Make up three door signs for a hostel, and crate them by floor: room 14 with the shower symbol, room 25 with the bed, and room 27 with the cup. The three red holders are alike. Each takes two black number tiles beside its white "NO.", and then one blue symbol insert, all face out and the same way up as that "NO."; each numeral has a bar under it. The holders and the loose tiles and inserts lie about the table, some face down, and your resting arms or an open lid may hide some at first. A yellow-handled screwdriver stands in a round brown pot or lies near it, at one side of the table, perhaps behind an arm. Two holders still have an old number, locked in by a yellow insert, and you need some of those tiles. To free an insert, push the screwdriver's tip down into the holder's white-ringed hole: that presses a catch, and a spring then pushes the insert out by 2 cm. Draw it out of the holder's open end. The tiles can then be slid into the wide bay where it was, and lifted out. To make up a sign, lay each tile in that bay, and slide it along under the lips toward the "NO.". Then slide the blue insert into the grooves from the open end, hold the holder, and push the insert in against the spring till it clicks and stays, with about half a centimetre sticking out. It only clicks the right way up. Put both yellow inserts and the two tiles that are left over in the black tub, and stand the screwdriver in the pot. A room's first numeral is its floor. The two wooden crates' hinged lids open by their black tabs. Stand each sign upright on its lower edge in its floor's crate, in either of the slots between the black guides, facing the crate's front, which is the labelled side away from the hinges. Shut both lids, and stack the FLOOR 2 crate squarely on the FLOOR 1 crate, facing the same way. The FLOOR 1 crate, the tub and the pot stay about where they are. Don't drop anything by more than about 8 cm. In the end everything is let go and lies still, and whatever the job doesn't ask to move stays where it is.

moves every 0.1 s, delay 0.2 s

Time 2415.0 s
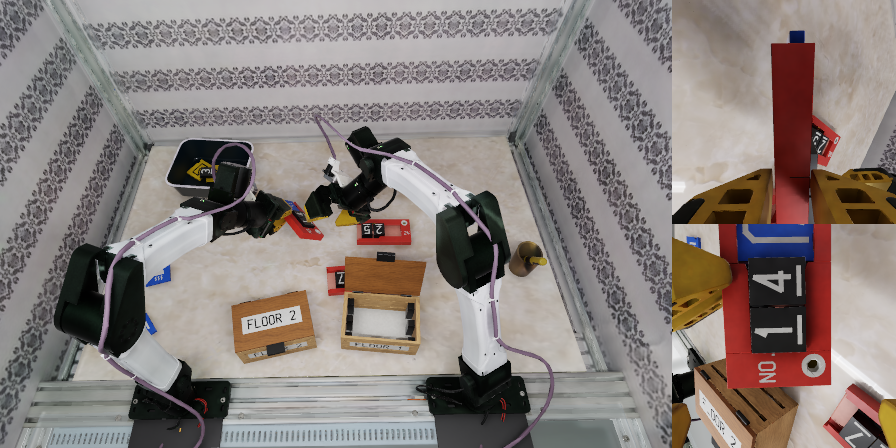C556 R487688373431571485564569534090 L467691381555570545554429545016

R484507502499500503500
R485512500498499503500
R486516499497499502500
R486518499496499502500
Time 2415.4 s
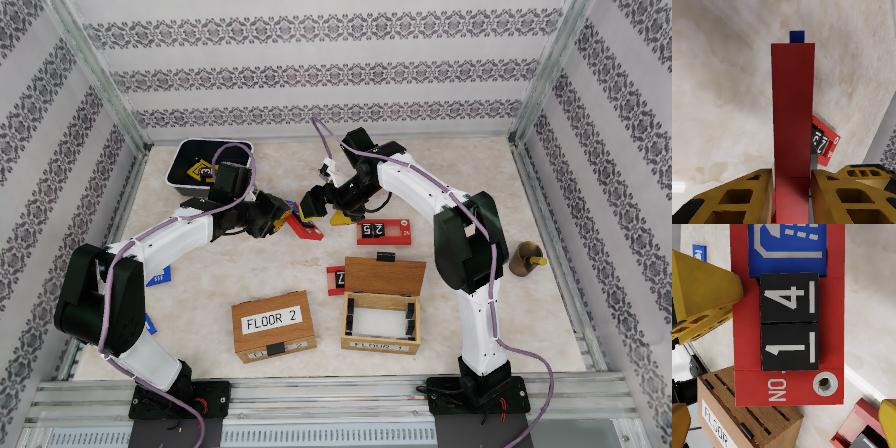C556 R484688374429569487562570535090 L467691381555570545554429545016

R489517500496499501500
R491519499495499501500
R492522498494499500500
R491525497494499499500
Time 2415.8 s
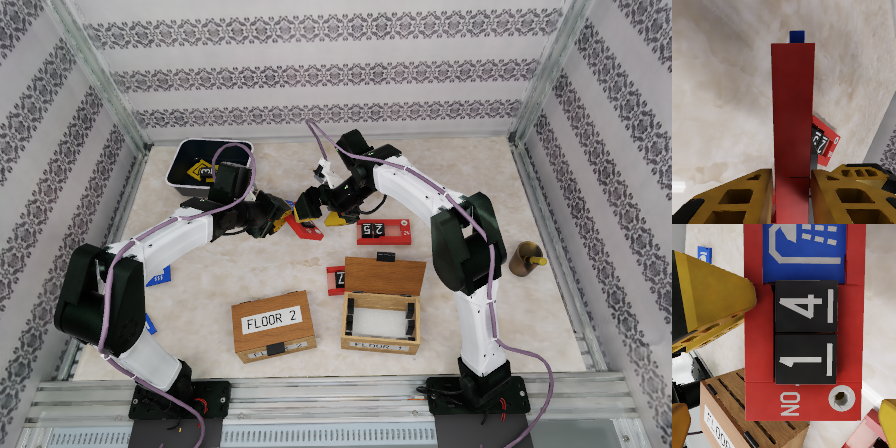C556 R481688374428569488561571536090 L467691381555570545554429545016

R490526496494498499500
R491526496494498499500
R494526498494499499500
R497525500494500499500
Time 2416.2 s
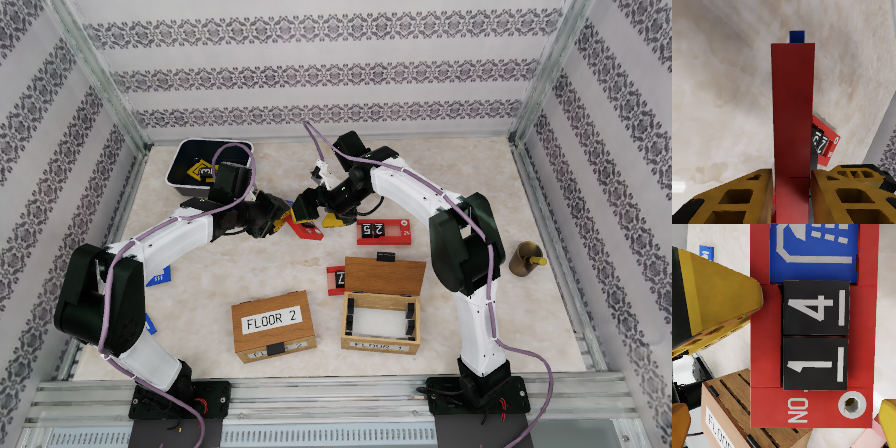C556 R479688373428568487561571536090 L467691381555570545554429545016

R497523500494500499500
R497522501495499499500
R497521501495499499500
R497518500495499499500
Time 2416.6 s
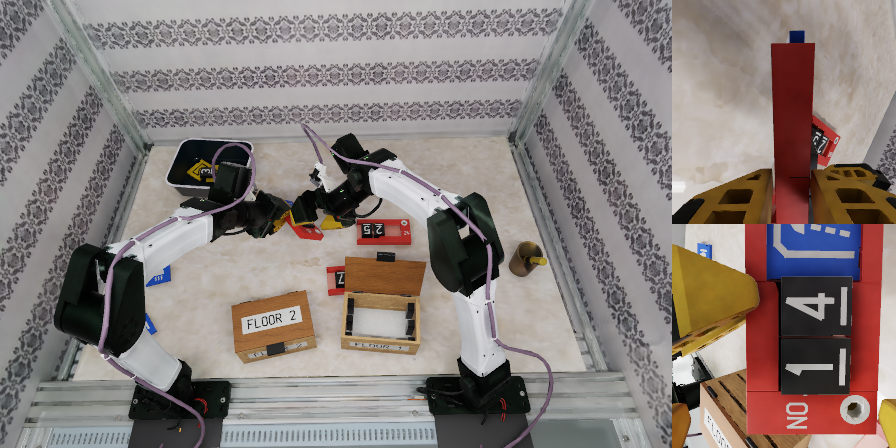C556 R479690372428568486561571535090 L467691381555570545554429545016

R498510500
hold
R498495501
R499495501
